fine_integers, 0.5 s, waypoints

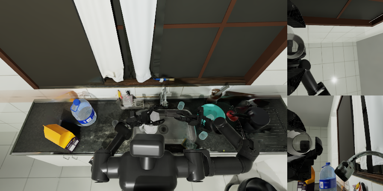R 363 -208 340, 27 93 23, 1 24 -97, 50. L 351 -114 375, 8 -92 38, -99 -11 -6, 84. Camera -113 4 1321, 54 1 -84, -1 -100 -2
36304,-20847,34007,-13195,2242,-1935,4952,35108,-11443,37492,9413,-9223,14926,8366

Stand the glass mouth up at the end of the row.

36047,-20382,34512,-12988,2225,-1911,689,35062,-11823,37208,9453,-9240,14868,8430
